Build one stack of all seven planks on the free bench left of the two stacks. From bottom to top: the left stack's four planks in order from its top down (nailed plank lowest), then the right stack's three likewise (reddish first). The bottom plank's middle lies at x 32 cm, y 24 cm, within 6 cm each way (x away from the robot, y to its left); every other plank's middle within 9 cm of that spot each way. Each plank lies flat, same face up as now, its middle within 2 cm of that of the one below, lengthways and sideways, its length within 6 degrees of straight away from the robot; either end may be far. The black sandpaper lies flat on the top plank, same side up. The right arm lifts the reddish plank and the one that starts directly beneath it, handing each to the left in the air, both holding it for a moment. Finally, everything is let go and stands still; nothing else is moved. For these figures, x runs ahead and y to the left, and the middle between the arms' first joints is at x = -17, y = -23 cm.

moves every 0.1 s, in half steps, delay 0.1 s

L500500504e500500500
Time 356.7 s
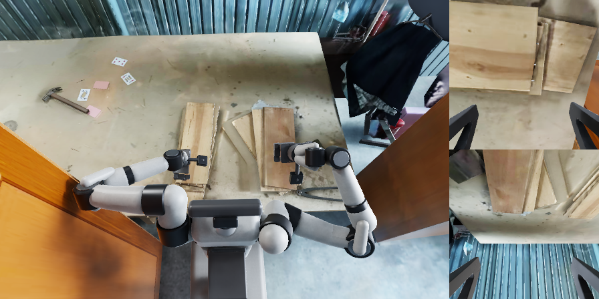C562 R551732370495582557400498494089e597730287 L447787372501600502502502400089e392700317

L496502514504504500500e501500503
L497504529511508502500e502500504
L493506549517512503500e503502506
L495506562520518502500e504502509
L495504569522522501500e506502510
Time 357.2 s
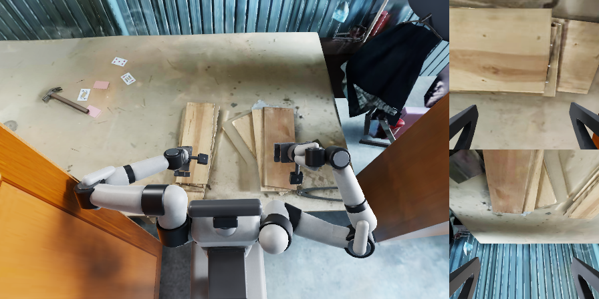C562 R551732370495582557400498494089e597730287 L448788380503599511492511401089e393701319

L497502574526526503500e506502513
L499502578528530504500e507502516
L503502580528534504500e509502517
L504502578528536504500e510502519
L505502572527540506500e511502520
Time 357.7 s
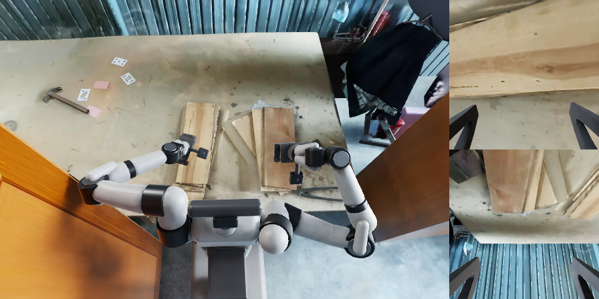C562 R551732370495582557400498494089e597730287 L449788400507594533465533412089e395701323

L507502564524544507500e513500521
L508504555522546510500e513500521
L506510545519548511500e515500522
L505516531513550510500e515500522
L497518521507548511500e517498523
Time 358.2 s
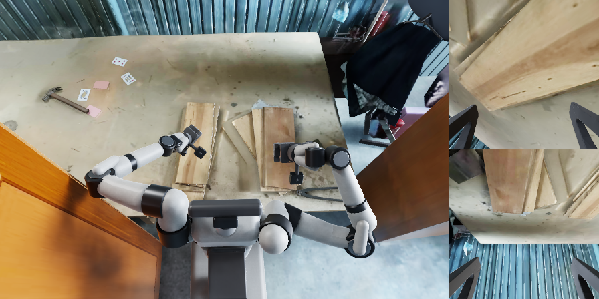C562 R551732370495582557400498494089e597730287 L452790412518588543430542443089e398701328

L489520512504548514500e518496522
L484524500501548514500e518496522
L476528489496544516500e518496522
L467528481489540515500e519496520
L461524480487538515500e519496520
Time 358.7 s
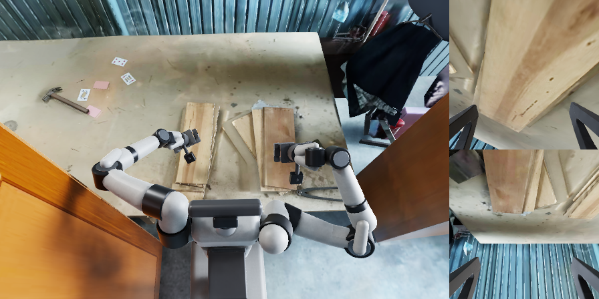C562 R551732370495582557400498494089e597730287 L448796411523592532408531476089e403700333

L451522477486534517500e517496519
L450520471482530515500e516496516
L447514467480524514500e517496514
L445508471482520515500e514494512
L449504473483518513500e513494510
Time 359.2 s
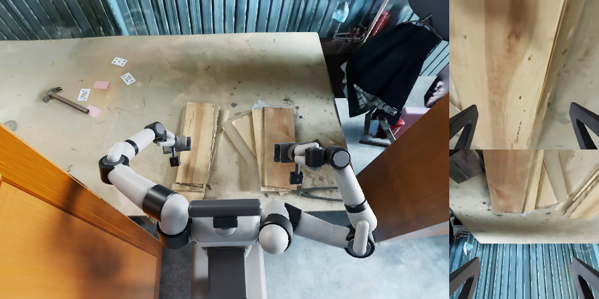C562 R551732370495582557400498494089e597730287 L436800403516598511401516498089e407700338

L456502477484512512500e511496509
L461500480487508511500e509496508
L470500485491506508500e507496504
L478500490495504504500e503498502
L487500495e500500500
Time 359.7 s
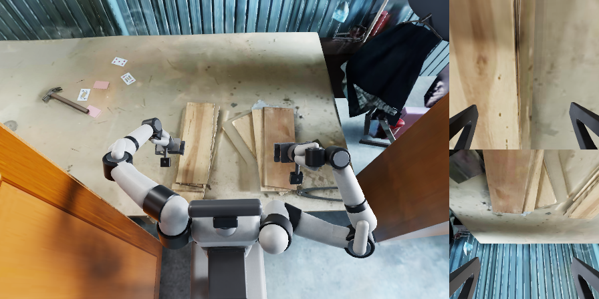C562 R551732370495582557400498494089e597730287 L429800399509600501401509505089e409699339

L490502497
L490502497
L492502498
L492502498
L492502498
L496500500
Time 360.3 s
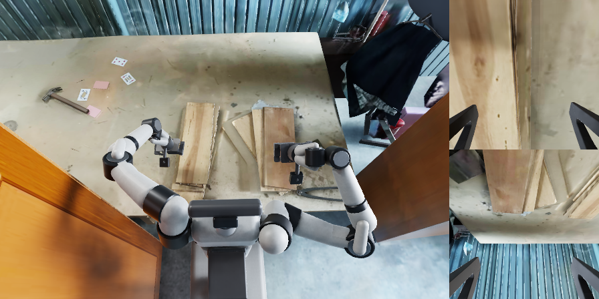C562 R551732370495582557400498494089e597730287 L429800399509600501401509505089e409698339

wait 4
Re500500500
R496500500497500505500e500500500
R490502501495500513500e501502503
R486500501491500520500e501504503
R477496500490498526500e501504505
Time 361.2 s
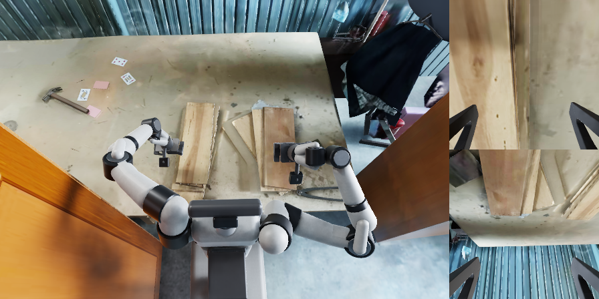C562 R550734370489584553401491494089e597730288 L428800399509600501401509505089e409698339

R473490503491498532500e500506507
R470488504488500537500e500508507
R470480504485500542500e502510508
R468474507485500547500e501510510
R467468509484502553500e501510510
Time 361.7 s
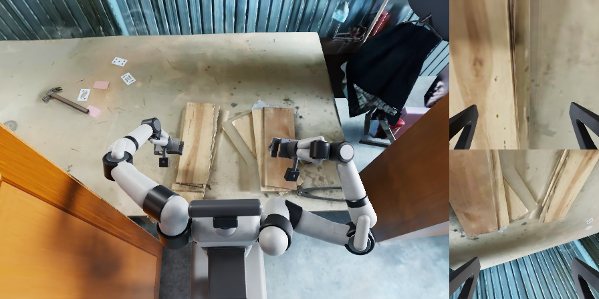C562 R542732371461582542409459496089e598732290 L428800399509600501401509505089e409698339

R466458511482502556500e501512510
R470452515480502560500e501512514
R475442520479502564500e502512517
R482434524477502568500e500514516
R488430530475504568500e501514519
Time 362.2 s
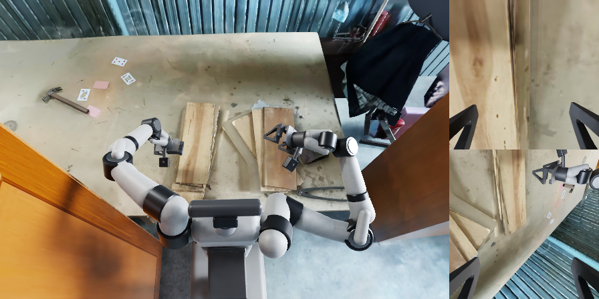C562 R535723374426561529439422509089e598735293 L428800399509600501401509505089e409698339

R495426536474504570500e500514521
R506424542473504572500e499514522
R517426551470506573500e498516524
R524428558467506573500e497516526
R531438566463506573500e496514528
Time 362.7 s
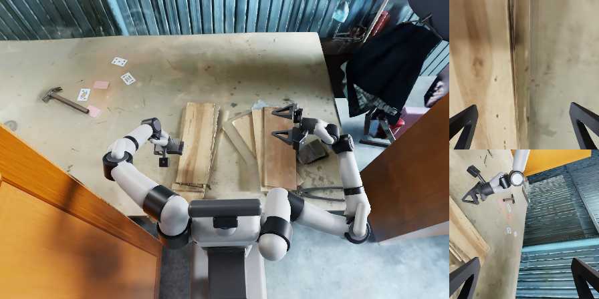C562 R535705386402506521503408539089e598739299 L428800399509600501401509505089e409698339

R538450575459506571500e495512529
R538466582457504570500e494512531
R537482588454504568500e493512533
R532498590450504563500e491512532
R523514592447502560500e490510533
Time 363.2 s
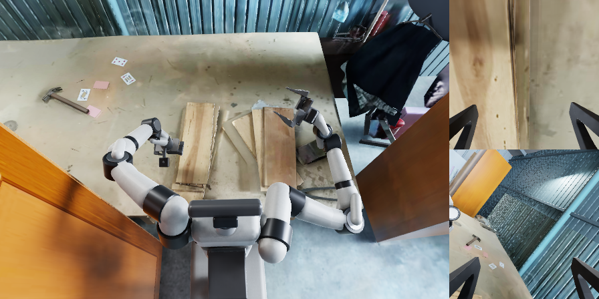C562 R543701408415460534552451570089e596742306 L428800399509600501401509505089e409698339

R510536591445498556500e489508535
R496554588442498552500e487506534
R479566580441496547500e487504534
R460578569439492541500e486502533
R443590559438490536500e486500533
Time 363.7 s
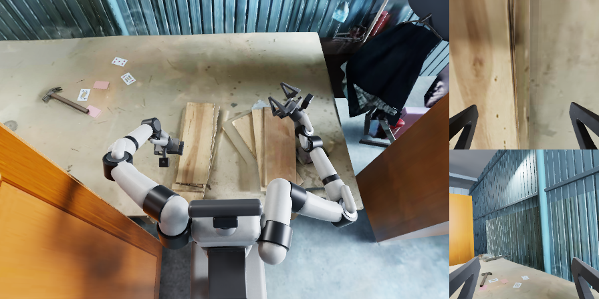C562 R539719429435451558556520580089e593743314 L428800399509600501401509505089e409698339

R427596543436486530500e486498533
R415600527437484526500e484496532
R404602510440484521500e485494530
R397604491441480515500e483494529
R393600473441478510500e484494528
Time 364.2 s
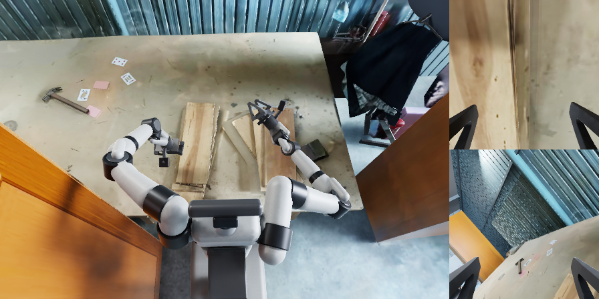C562 R516748432433477571536573558089e589743322 L428800399509600501401509505089e409698339

R395594458446478506500e485492526
R397590443448476502500e485490526
R405586432450476499500e486490524
R412576424455476497500e487488523
R421570417458474497500e486488520
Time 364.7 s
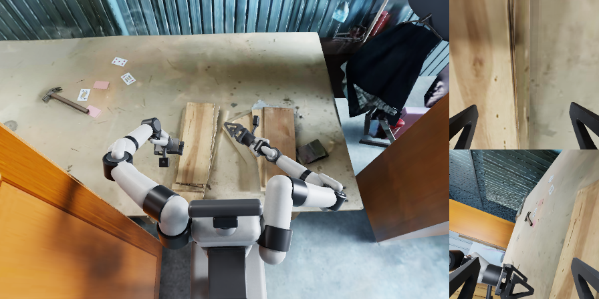C562 R490773416419507559525594524089e586741327 L428800399509600501401509505089e409698339

R431564415460476493500e487490518
R444556417466478492500e488490516
R452548419470478492500e489490515
R464542426473482491500e492490514
R472534433476484493500e494490510
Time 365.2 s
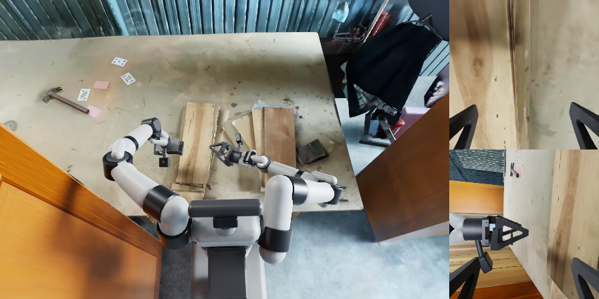C562 R476788393411527536529596499089e583738331 L428800399509600501401509505089e409698339

R478526441481486494500e494492510
R485522454485488494500e495494509
R490514469490492497500e496496507
R494508483495496497500e497498505
R497504494e498498503
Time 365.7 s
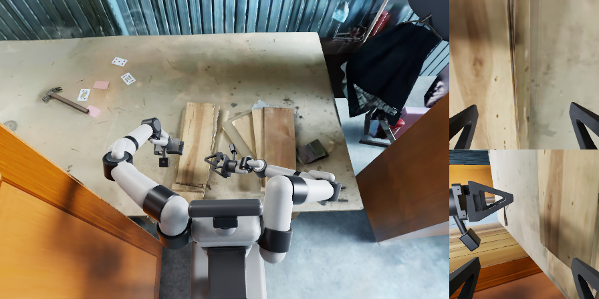C562 R473793382409534525533594491089e582737332 L428800399509600501401509505089e409698339

hold
hold
hold
hold
hold
hold
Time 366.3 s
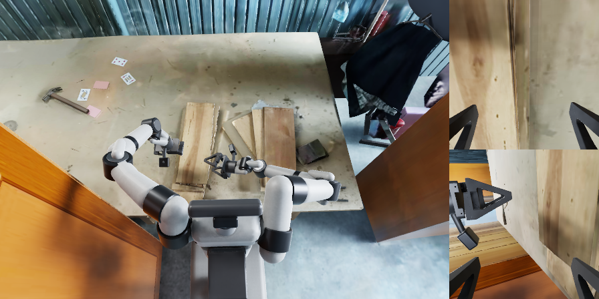C562 R472793382409535525533594490089e582737332 L428800399509600501401509505089e409699340

hold
R500512500500500500495 L498508499500500500489
R499524502500500500495 L498514499500500500489
R499540502502500501488 L498522499500500500478
R497552498501498503490 L500528500500500500484
R496546495501498503491 L503530502500500500475
R495532497e490534490 L503528502501500498484
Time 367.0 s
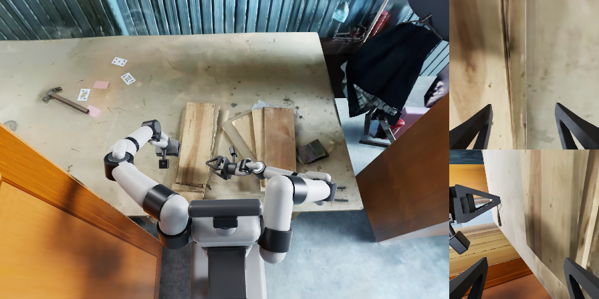C562 R473802383410536525535593490073e580741333 L427804398508600500400508504057e409701340

R487528499e484536491 L503528502501500498475
R480540498 L502528501500500500484
R484536491 L503528502500500500476
R488524493 L505528503501502498485
R496516495 L508526502501502498489
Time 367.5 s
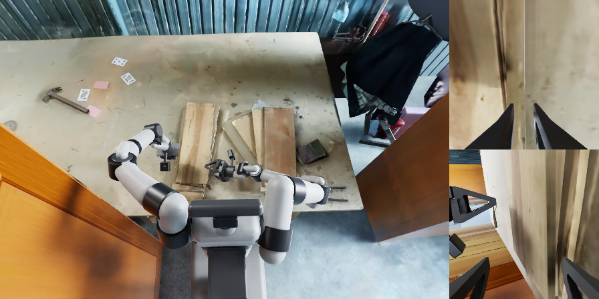C562 R471811384410536525534593491070e576748332 L427811398508600499400508504010e410705342

R499514495 L511526502
R498504496 L516522504
R498502496 L516522504
R498500496 L521516503
L524512502
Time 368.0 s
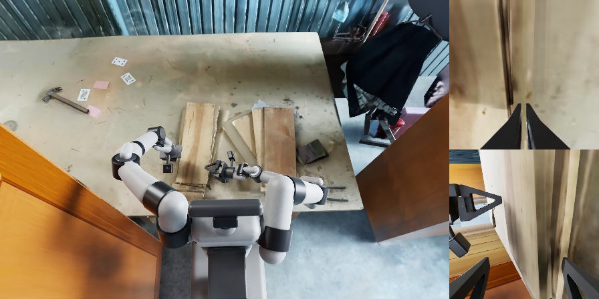C562 R471812383410536525534593490070e575749332 L430816398509600499400509505005e411709343

L534506501
L542504499
L546502496
L549502496
L546500496
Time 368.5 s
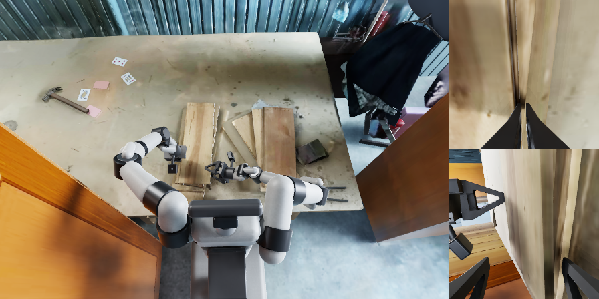C562 R470813383410535525534594491070e575749332 L435817398507600500400507504004e412709344

L540500498
R500498500502500504490 L520490498
R503496499504500505490 L507480500
R503492499505500507478 L495450501502500501500
R505490499508500509484 L487424502501500505500
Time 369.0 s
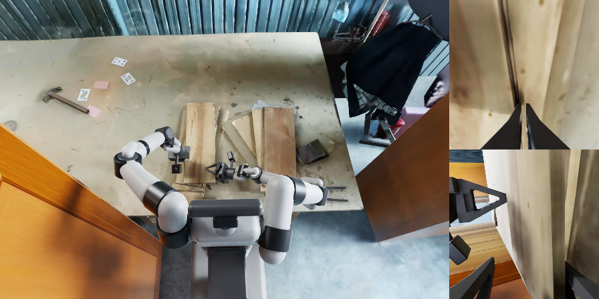C562 R470812382408532525531595493051e575749331 L439814398508600499400508504004e412705343

R506490501508500509476 L475394507502502513500
R509492501508500509484 L474376508502502517500
R507492500507500508478 L479366509502502520500
R509494501508500507487 L481366510505502519500
R509496501505500503488 L483392506503502515500
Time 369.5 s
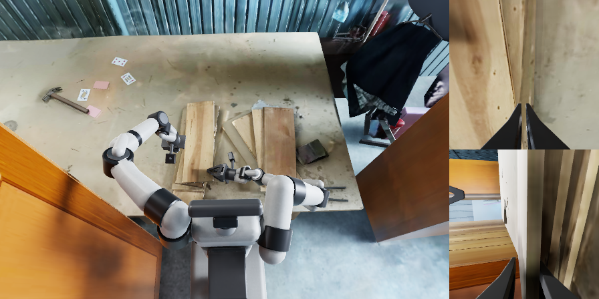C562 R471810382406522525523597499012e576750330 L433784399493600500400493506004e412690338

R506496501503500502495 L486416504502502513500
R504496500502502501489 L494458499500500507500
R504496500502502501490 L497488498
R503480502503502499491
R503464502505500496491
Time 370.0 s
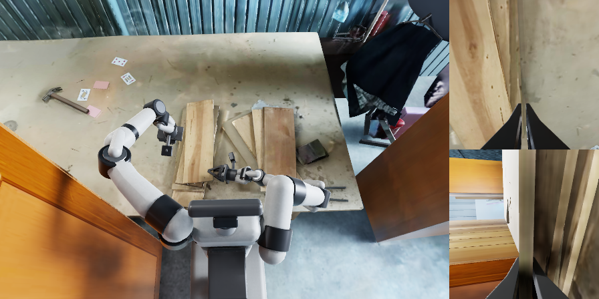C562 R471810381406522526522597500010e577749330 L432773400488599502401488506004e413682335

R495446501505500496491
R488432509508502498491
R455442511510502499491
R423458502507498500491
R393474489
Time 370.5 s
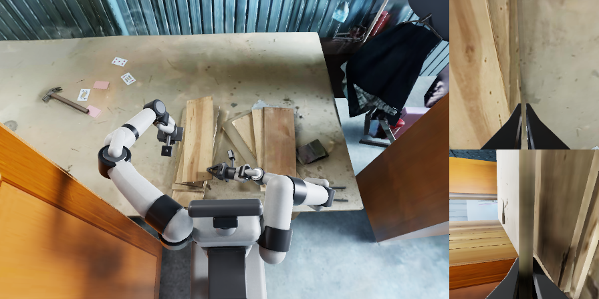C562 R467803380408528527529596502010e576748331 L431773399488599501401488506004e413682335

R379480486505496503491
R379484490505498503491
R380484491503498502491
R380482489503496502491
R378482488503496502491
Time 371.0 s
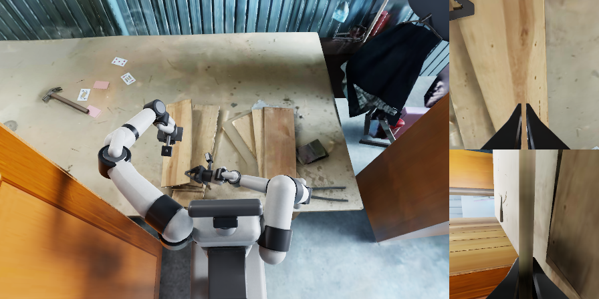C562 R439805376408531523532595503010e558758336 L431773399488599501401488506004e413682335

R378478488505498503491
R378480488505498503491
R377478485504496505491e397500524
R377478485502498504491e393490522
R395478490504498505491
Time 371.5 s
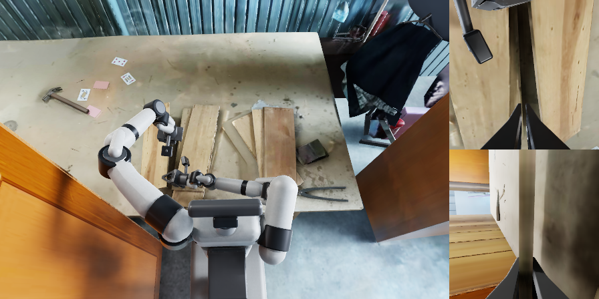C562 R412808371408534521535594504010e536763339 L431773399488599501401488506004e413682335

R412478500503498506491
R444498500501500505491
R470512499
R484516500
R487510502
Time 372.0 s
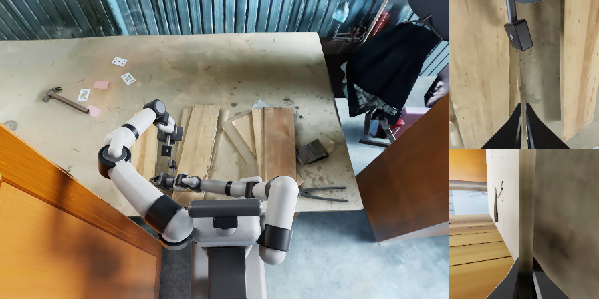C562 R402814370408534521535594503010e522763339 L431773399488599501401488506004e413682335

R486492504501498505491
R492488502e493490508
R494488503
R493486500
R492486502
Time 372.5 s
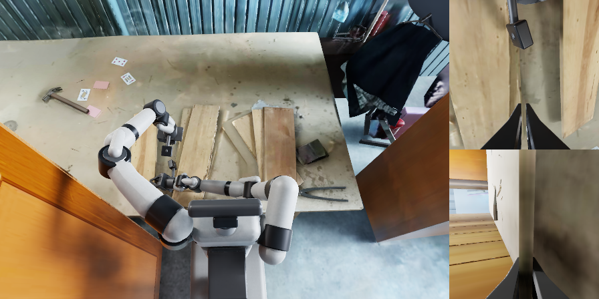C562 R401814371408532520534594503010e521762340 L431773399488599501401488506004e413682335

R494488503
R495488501
R495488501
R495490504
R496490502
R496492500
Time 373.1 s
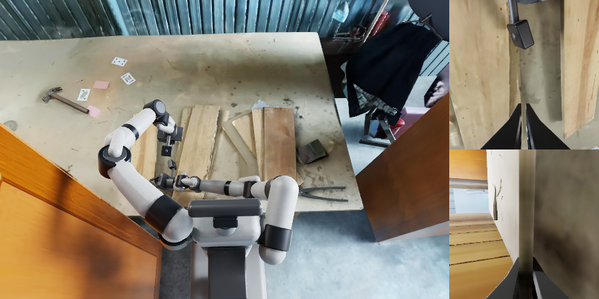C562 R401814371407532520534594504010e521762340 L431773399488599501401488506004e413682335

R497494501
R497496501
R498496499
hold
hold
hold
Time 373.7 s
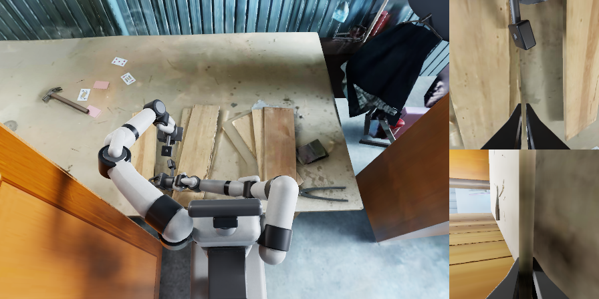C562 R400813371407531520533594504010e521762340 L431773399488599501401488506004e413682335

hold
R501508503503500502491
R499514506504500505491
R500524504501500503491
R500526500
R499516497497500498514
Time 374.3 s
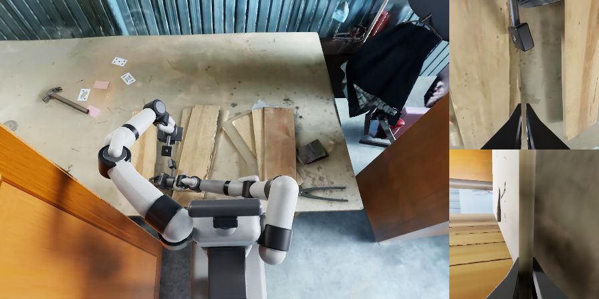C562 R400815372406528521530595505010e519762340 L431773399488599501401488506004e413682335

R500510496
R502510497
R506516497498500496490
R508516498498500496489
R508516498498500496494
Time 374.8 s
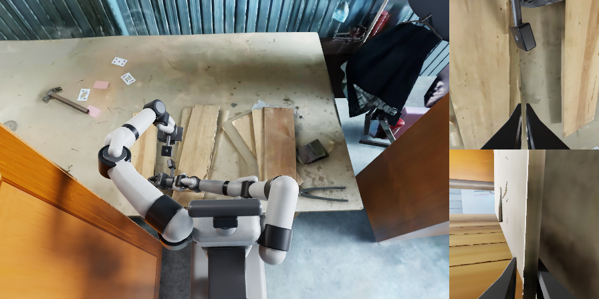C562 R399814372406527521529596505011e519762340 L431773399488599501401488506004e413682335

R508514498
R505512499
R505510499
R504506498501500498518
R504502498501500498518
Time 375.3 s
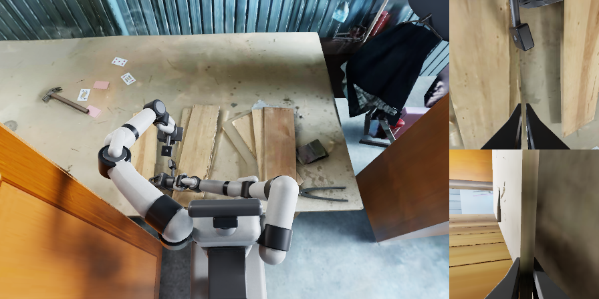C562 R400815372406528521530595504019e519762339 L431773399488599501401488506004e413682335

R502500501493508492521
R498498503488518484513
R497498505485524482518
R494494503484522484512
R490488501486522485518
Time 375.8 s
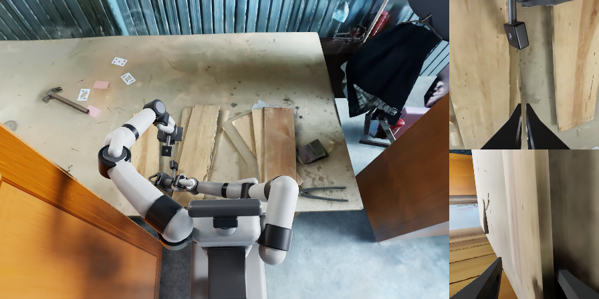C562 R402818374416544530544589491051e517762338 L431773399488599501401488506004e413682335

R488488500486522485513
R488490500483522486518e466470515
R490490501484522484512e459442536
R494490510495512488506
R496490514
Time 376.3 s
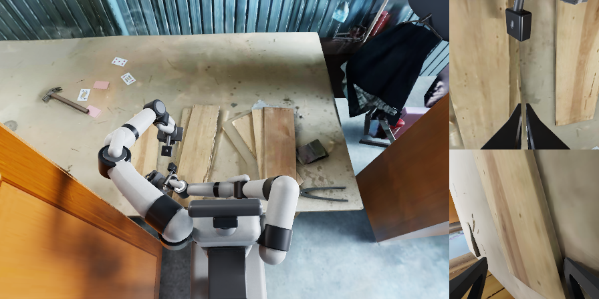C562 R399816374428558538551581473075e511758340 L431773399488599501401488506004e413682335

R495500504
R492506498
R491508499
R490508497
R510500499
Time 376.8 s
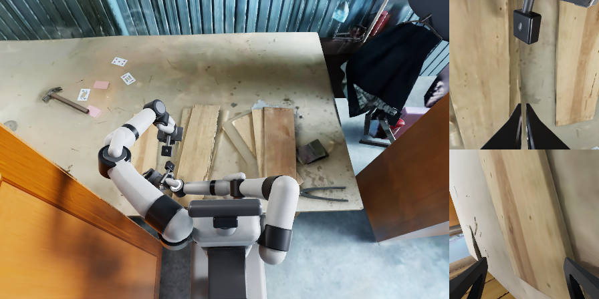C562 R397815374429558538551581472075e509756341 L431773399488599501401488506004e413682335

R529492498
R540464498505500507500
R550450501509502512500
R579460504508500514500
R601474509509498512500
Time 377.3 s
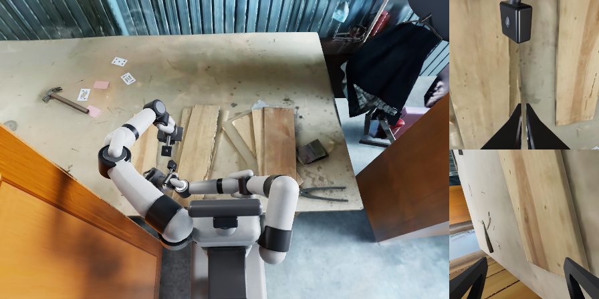C562 R404803371422549539543587476075e523755344 L431773399488599501401488506004e413683336

R638498521507498508500 L496534502500504493500
R657510532506496506500 L493568505498506487500
R666514533506494506500 L485612503498508480500
R665512530506496506500 L482634503495508476500
R661510528504496505496e635452462 L486630501496508479500
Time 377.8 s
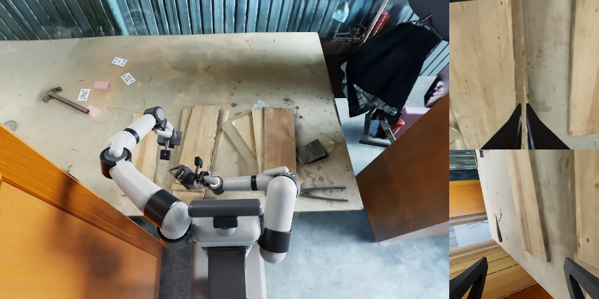C562 R435802375416540537536592483075e552751344 L430788401498600501401498512004e411692338

R660506527504494505500e624450453 L491618499496506484500
R641512523504496505500 L503588502497504489500
R623524511501496503500 L504568505
R569524508 L506550501
R527522513e510516483 L504536505
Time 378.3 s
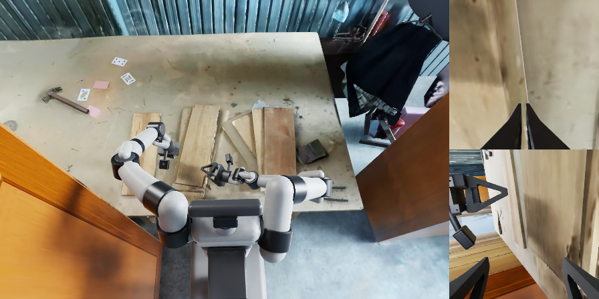C562 R470806379413536533533593486071e577740335 L428813401508600498401508514004e411709344

R503512506e500522488 L502520504
R501512494 L501506505
R500510488 L500498507
R502506497 L499496509
R504506498 L498498508
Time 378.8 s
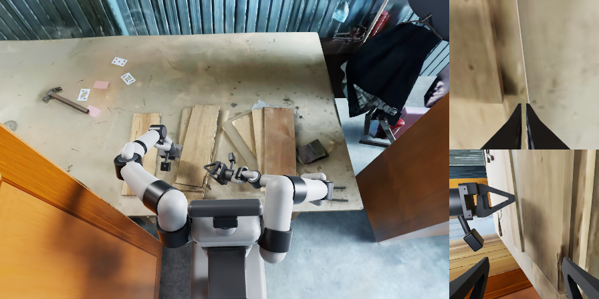C562 R470806381412534534532594488071e578741334 L428816400508600498401508515004e412712345

R501504498 L500498504
R499502497
hold
hold
hold
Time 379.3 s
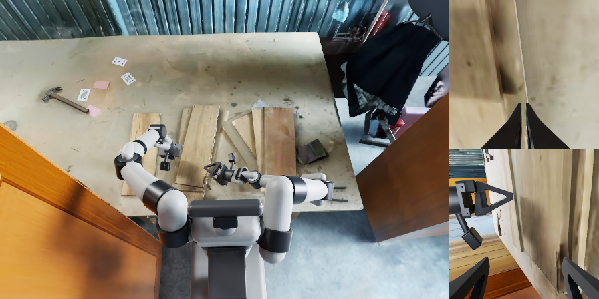C562 R470807380413534534532594488071e578742334 L428816401508600499401508515004e412712345

hold
R496518500 L504504500
R490536501 L507508500
R489536498 L513516498
R489522498 L515520497
R494510503e493522492 L518518497
R495508504e497520489 L519516495
